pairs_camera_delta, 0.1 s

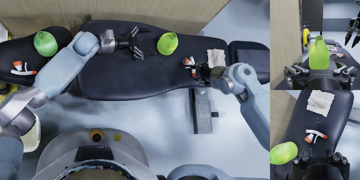R 247 -76 990, -25 -14 96, 32 92 22, 42. L 82 -205 1005, 91 -10 39, 18 97 -15, 104. Camera 986, 16 -19 -97

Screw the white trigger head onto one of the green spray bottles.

R: position x=-2 y=-20 z=+5 rotation rx=-3.8 ry=-1.2 rz=+10.3 grip=-1 | L: position x=+0 y=+0 z=+0
